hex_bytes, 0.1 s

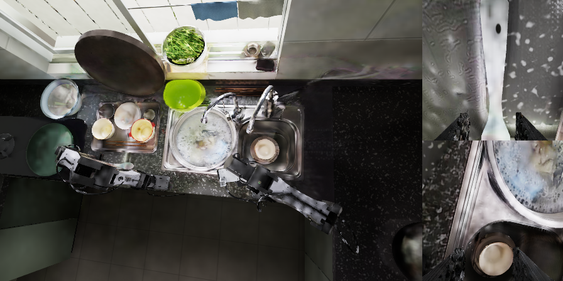R -64 984 91, -36 91 21, -16 -29 94, 36. L -750 1086 141, 5 100 -2, 11 1 99, 35. Camera 1155, -17 96 22, 99 17 0

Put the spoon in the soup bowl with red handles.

8008008008008008009D18068047FB8008008009EA
